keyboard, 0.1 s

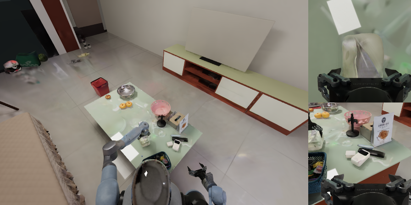R 331 1123 367, -20 59 78, 97 -1 26, 103. L -108 1290 699, -7 99 15, 91 -1 42, 103. Camera 1340, 0 72 69, 100 -1 0

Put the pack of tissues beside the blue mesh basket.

L> f1 x23
